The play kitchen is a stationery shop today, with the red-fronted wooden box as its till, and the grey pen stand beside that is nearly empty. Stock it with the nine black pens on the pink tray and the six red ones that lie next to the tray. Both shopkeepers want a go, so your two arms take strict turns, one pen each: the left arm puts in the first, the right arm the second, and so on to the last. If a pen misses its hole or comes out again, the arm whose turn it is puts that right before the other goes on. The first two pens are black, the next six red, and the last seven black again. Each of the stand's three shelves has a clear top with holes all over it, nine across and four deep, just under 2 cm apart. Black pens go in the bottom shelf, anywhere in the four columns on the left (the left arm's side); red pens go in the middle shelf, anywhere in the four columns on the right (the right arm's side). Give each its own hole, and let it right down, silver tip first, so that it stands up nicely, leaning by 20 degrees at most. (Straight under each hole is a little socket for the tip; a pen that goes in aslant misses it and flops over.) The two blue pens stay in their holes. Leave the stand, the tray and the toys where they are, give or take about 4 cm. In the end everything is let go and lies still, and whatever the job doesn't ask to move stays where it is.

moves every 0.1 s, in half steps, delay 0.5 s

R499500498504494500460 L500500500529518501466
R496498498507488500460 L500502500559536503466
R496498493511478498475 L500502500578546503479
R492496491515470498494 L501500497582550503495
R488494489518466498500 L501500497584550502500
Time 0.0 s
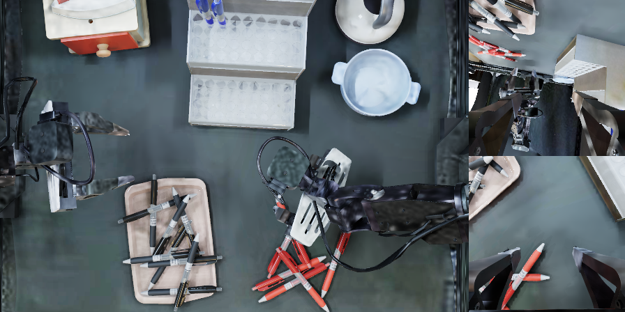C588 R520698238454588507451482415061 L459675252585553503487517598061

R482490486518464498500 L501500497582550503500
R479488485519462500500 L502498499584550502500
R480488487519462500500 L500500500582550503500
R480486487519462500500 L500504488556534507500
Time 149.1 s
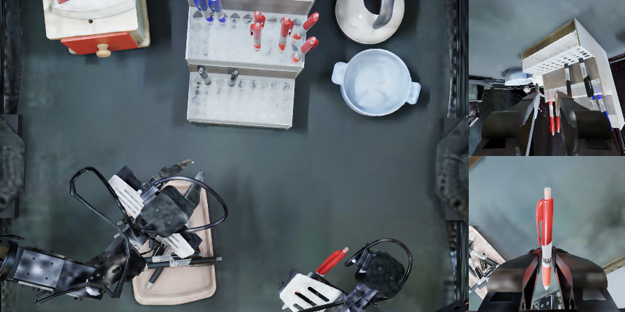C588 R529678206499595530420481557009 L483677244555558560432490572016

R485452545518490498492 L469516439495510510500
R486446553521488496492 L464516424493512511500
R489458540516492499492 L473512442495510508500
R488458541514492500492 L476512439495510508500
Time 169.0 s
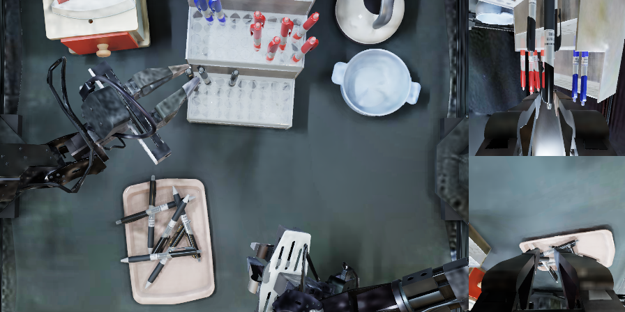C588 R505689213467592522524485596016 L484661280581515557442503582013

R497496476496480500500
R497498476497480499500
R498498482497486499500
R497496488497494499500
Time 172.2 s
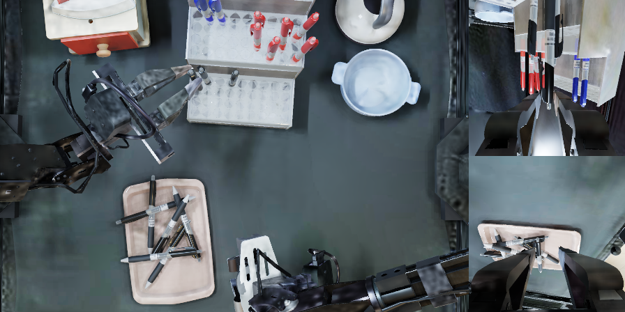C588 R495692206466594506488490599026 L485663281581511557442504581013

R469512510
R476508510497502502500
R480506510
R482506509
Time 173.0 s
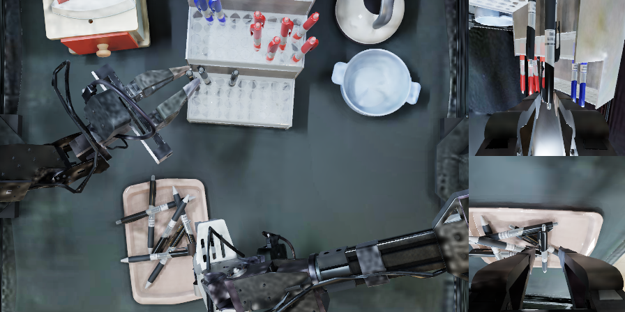C588 R481700209466594499487497599026 L484664281581512557442503581013

R489498509
R491494508
R493494507
R492494510
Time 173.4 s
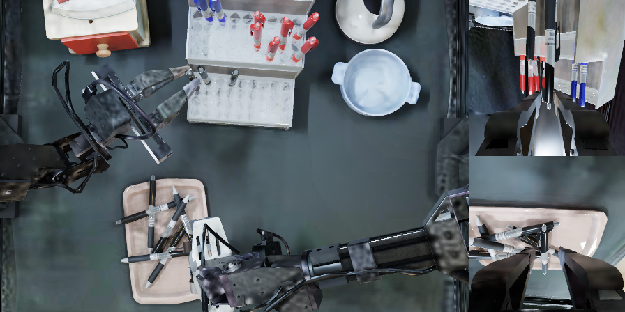C588 R479702209466594498487498599026 L484664281581512557442503581013

R494496509
R496496505
hold
hold
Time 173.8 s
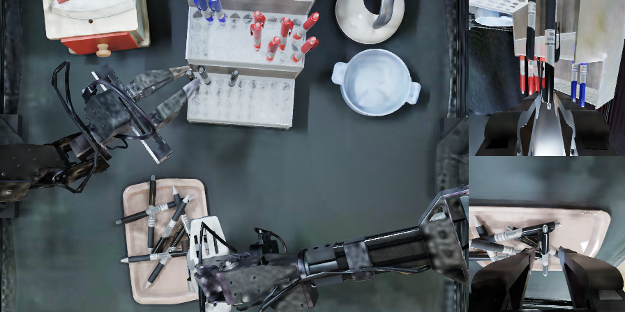C588 R478703209466594497487498599026 L484664281581512557442503581013

hold
R499496498
R498516497 L500518500499500506490
R493530497499500498500 L501534497499500510490
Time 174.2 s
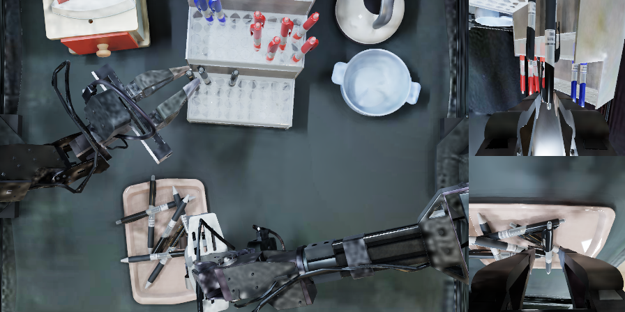C588 R477702210465594497488498599026 L484664281581512557442503581013

R493524497 L499530498498500508490
R493520497 L499528498
R493518500 L500526500
R493520500 L498526501
R492516503 L500526500
R494512501 L500518500
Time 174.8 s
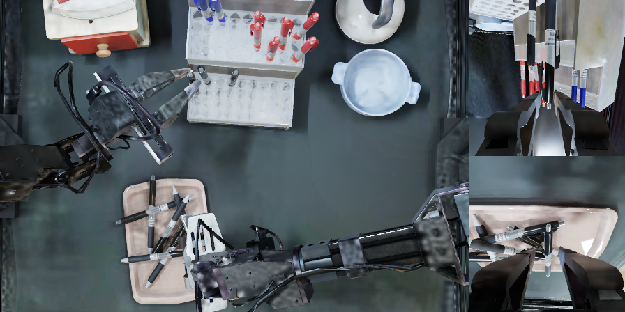C588 R477705210466594497488499599026 L484667280581515557442502582013

R494510501 L498516501
R494506501 L498514501
R497508502 L498516501
R496506500 L500514500
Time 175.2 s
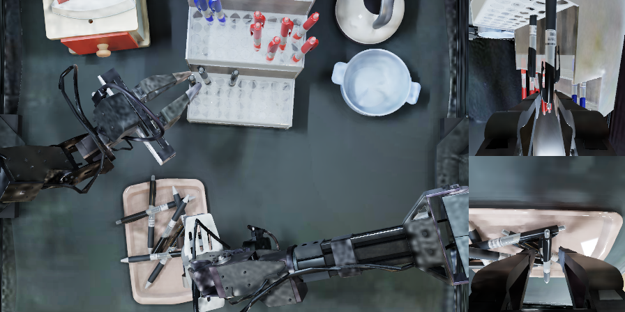C588 R476708209466594497487499599026 L484672280581516557442502582013

R496504500 L500504500501498497490
R495504503 L500498500501498494490
R497502502
hold
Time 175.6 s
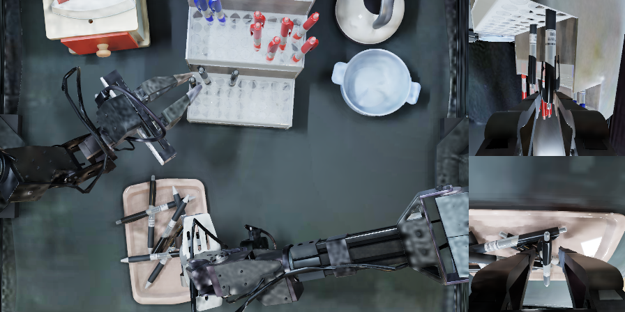C588 R475710209466594497487499599026 L484675280581516557442502582013

hold
hold
hold
hold
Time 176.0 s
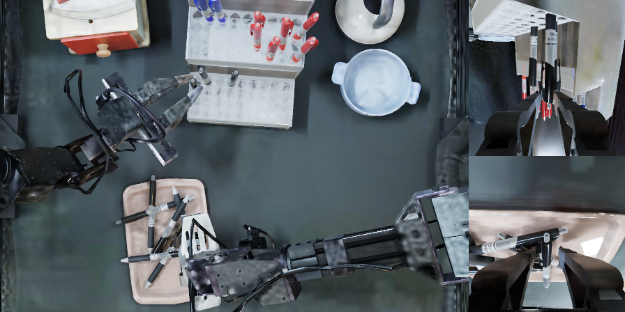C588 R474711209466594497487499599026 L484675280581514558442503581013

R499500503498500501473 L500500500499500498514
R500500500498500501473 L500500500500502500507
R501500502500500500487
R504502500500500500488
R502500499500500500488
hold
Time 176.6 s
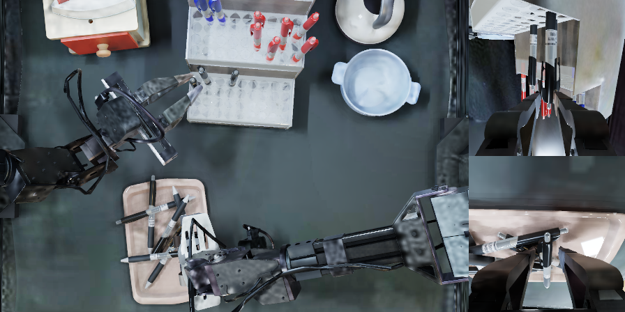C588 R474711209466594497487499599014 L484675280581514558442503581014

R504502500
L487498491
L474500485
R501486502 L467488481508498505500
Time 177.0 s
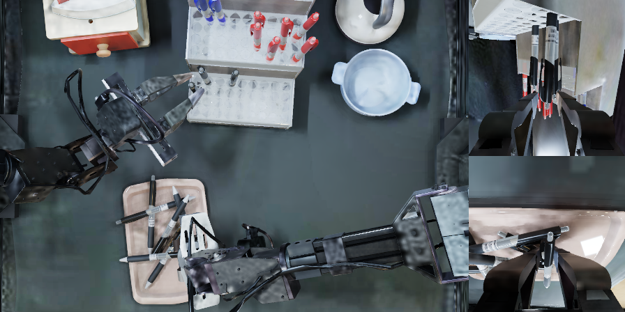C588 R474711209465594496488499599013 L484675280581514557442503582019

R503472501 L466480479515498509500
R503452501499510498490 L464480480525496517500
R499438503498520501490 L462480481529494524500
R495428503497534502490 L463480478530494529500
R495430503497540502490 L465482477528494530500
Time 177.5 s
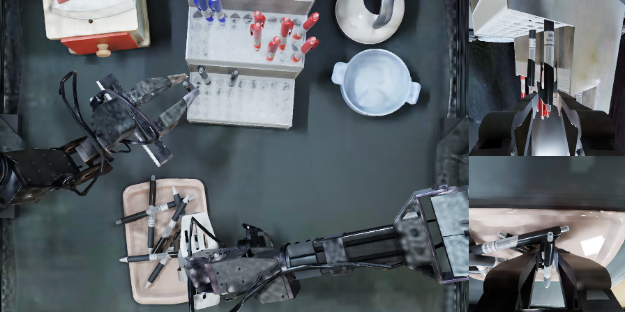C588 R474711209466594496488499599013 L481676279580515558441501581019

R500434500497542502490 L465484477526496531500
R500436500498542504490 L466488476526496531500
R500438500498542504490 L469488473525496532500
R499440503499542506490 L469490470523498533500
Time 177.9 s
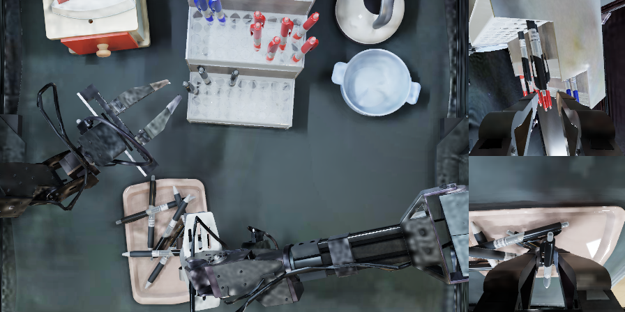C588 R476706211468595499497500600013 L475674276577515562440481578019

R502442503498542508490 L474488469521500534500
R503440505498542508490 L477488467519500533500
R504444507498542508490 L481486467517500532500
R504444507499542510490 L484488463516502533500
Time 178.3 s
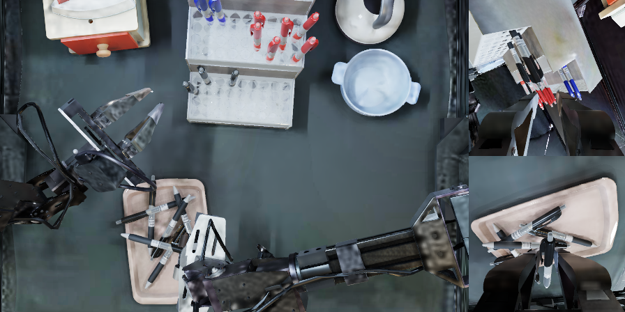C588 R477697214471595508529501596013 L468671273570520568447451569019

R507446507499542513490 L484490463514504534500
R505448508499542513490 L485490462513504536500
R506450510500540514490 L486492459512506535500
R507454512500540514490 L488494458511508536500
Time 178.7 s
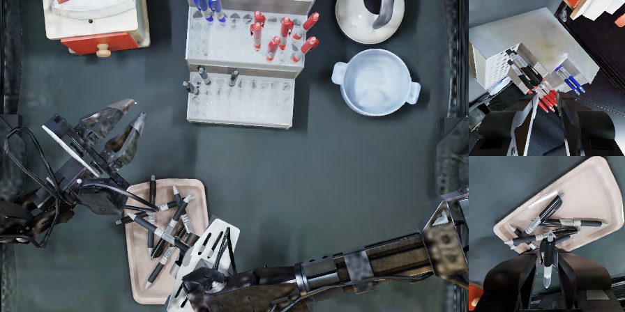C588 R478691216472595515552502585013 L462671269565525572459432561019

R509454511501540516490 L491494456509510537500
R511456514501542516490 L490494457508510535500
R511458517502542518490 L491496456508512535500
R513462518501540516490 L493496455506512536500
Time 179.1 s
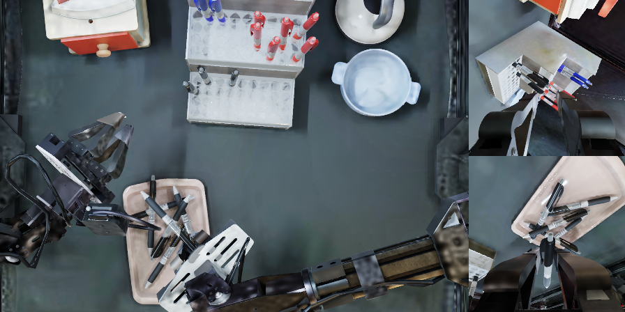C588 R480685220473594523574505568013 L458671264559532574480417552019

R515466517502538518490 L493500455506514536500
R516466518500540519490 L495500454505514535500
R516470518501540521490 L494502452503518536500
R517472520501538521490 L496504453503518536500
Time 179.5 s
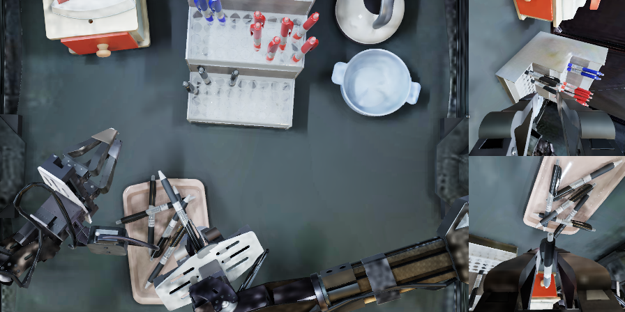C588 R483678224473591532590512542013 L454671258553542574509411544019

R516474521501538521490 L498506452503520536500
R516474521502538522490 L496508453501520535500
R514474519503538524490 L497508450501522535500
R516474521503536524490 L497510450501524535500
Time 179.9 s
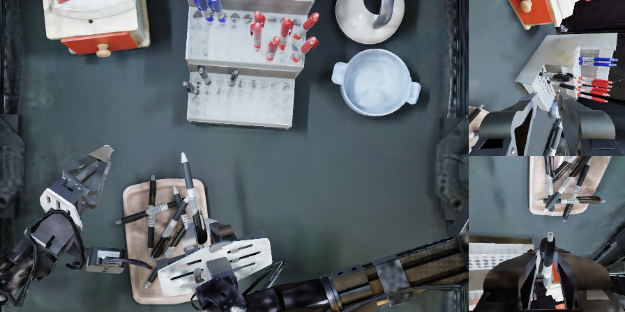C588 R485674228473588539596521520013 L452672252548549572532413538019

R516476521502536525490 L498510452500526533500
R516478521503536527490 L498510452497526533500
R515478524504536528490 L500512451497526533500
R514480522504534528490 L500514451497528533500
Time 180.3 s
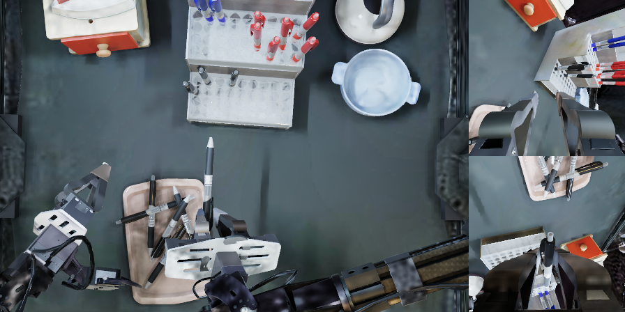C588 R489670234473584548594534492013 L450674245543560568559425529019

R514482522502532529490 L500514451496528531500
R514482522502532529490 L498516452496530531500
R513482525503532531490 L499518453495530529500
R512484526503532531490 L501518452494532528500
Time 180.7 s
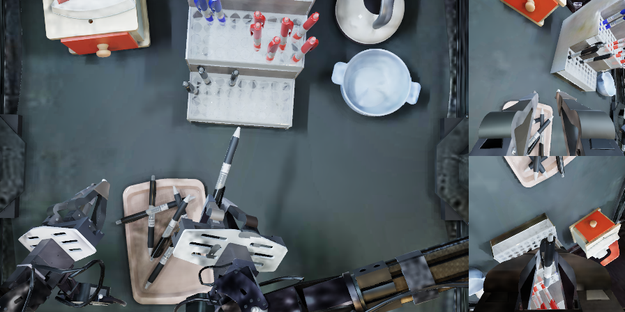C588 R491668238473580554585546473013 L448675240538567564577439518019

R510484527502532534490 L499518453492532529500
R510484527503532536490 L499518453492534529500
R509486530503530536490 L498520456491534527500
R510488527502530534490 L499522458493534526500
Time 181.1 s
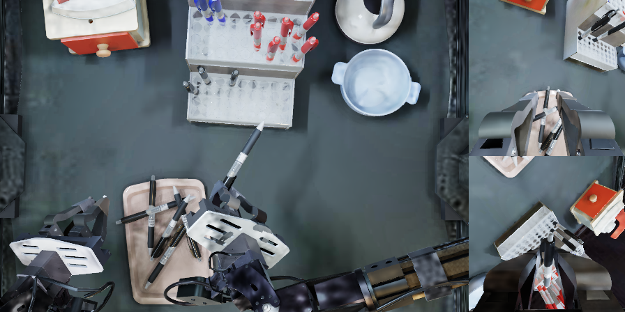C588 R495666243473574562565561455013 L446679234532576557591460502019

R507486526502528537490 L501522460490534525500
R507490531502528537490 L500522462490534525500
R507490531505528537490 L500522467489532521500
R506490532503528538490 L499522472491528520500
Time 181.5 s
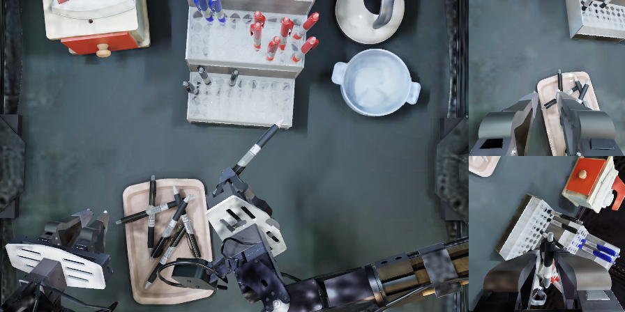C588 R497664247472569567544571446013 L445682229528582550596476485019

R505490530503526538490 L501518476491522515500
R505490530503526538490 L501514483493518511500
R503490527502524541490 L503510489494510506500
R504494528502524541490 L502506492
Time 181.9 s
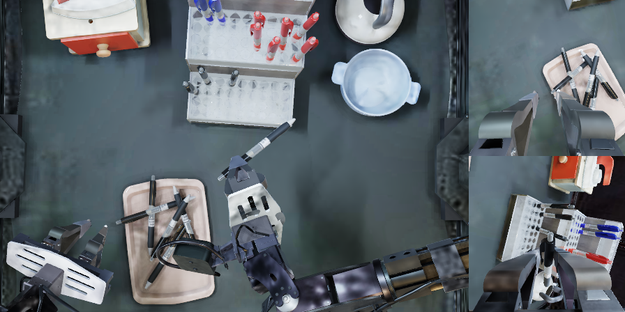C588 R499663251471562573518578440013 L443687224524588541593492464019

R503492527502522541490 L501504494
R500492526502522541490 L502504496
R499494524502520541490 L502504496
R499494524503520543490 L502504499
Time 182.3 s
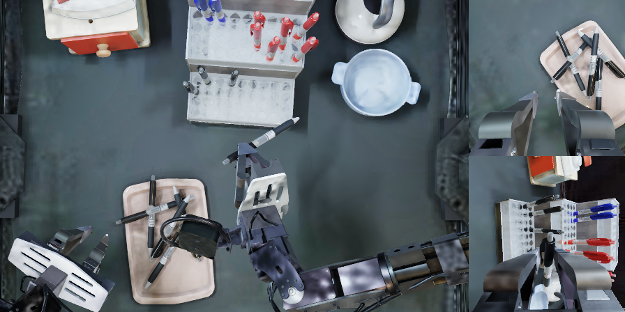C588 R501663256470555578489579440013 L443689221521591535587499451019

R496494517504512528490 L501502497
R495496515503512527490 L502502499
R496498517501514532490
R496498517503510527490
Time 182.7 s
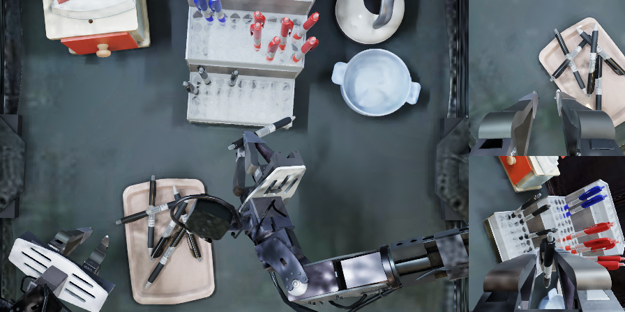C588 R502663260469548582461573443013 L443690220521592534587499451019

R495502515503510524490
R495500515504512528490
R494502513503510527490
R494504513504508521490
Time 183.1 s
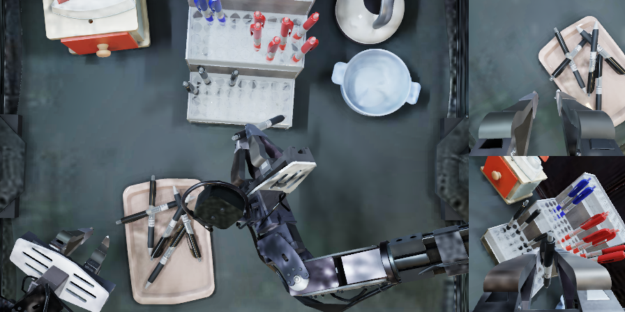C588 R502662263468541585440560448013 L443690220520592534587499451019

R494504509503504512490
R495504503503502505490
R495504503
R496504505
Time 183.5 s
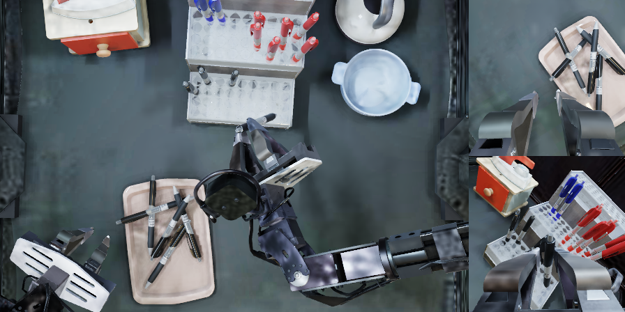C588 R502662264467537587429551451013 L443690220520592534587499451019

R495502503
R497504502
R498504504
hold
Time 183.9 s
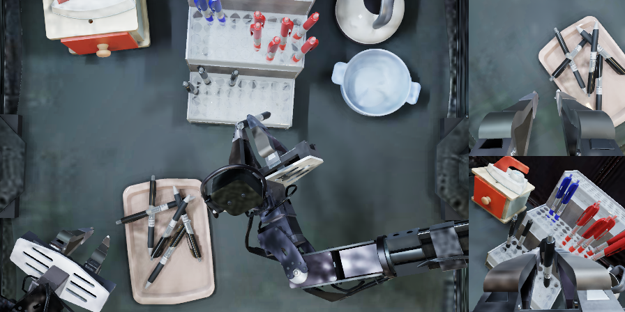C588 R502662265467535588424545453013 L443690220520592534587499451019

hold
hold
hold
hold
